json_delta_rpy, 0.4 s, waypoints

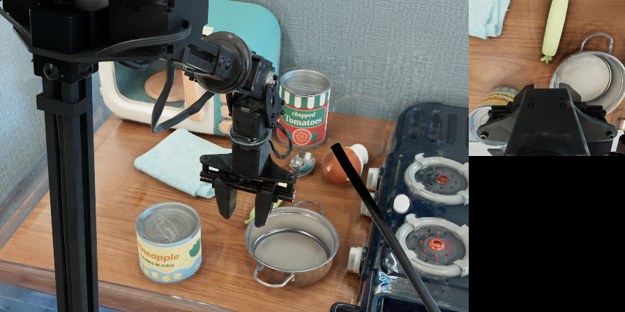R 299 -16 57, 2 3 -100, 2 -100 -3, 31. Camera -222 -189 536, 75 27 -60, 34 -94 0

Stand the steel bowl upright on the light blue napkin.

{"arm": {"position": {"x": -3.5, "y": -4.3, "z": -4.8}, "rotation": {"roll": -0.6, "pitch": 1.0, "yaw": 0.6}, "grip": 0.53}}
